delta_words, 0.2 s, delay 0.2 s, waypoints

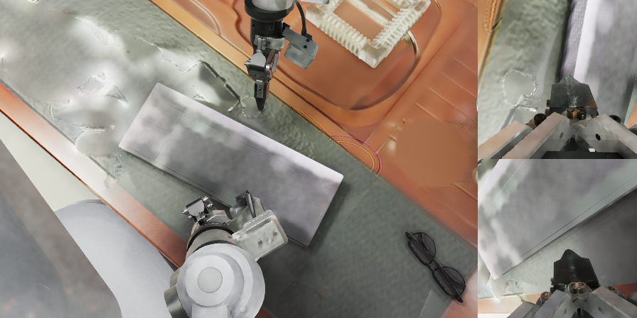R -53 900 212, -12 85 52, 50 50 -71, 0. L 37 899 379, -3 86 -51, -29 -50 -82, 0. Camera 969, 0 95 31, 100 0 0

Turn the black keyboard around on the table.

R left 3 down 38 away 11 tipaway 0 L left 12 down 38 near 5 ccw 1 tipright 1
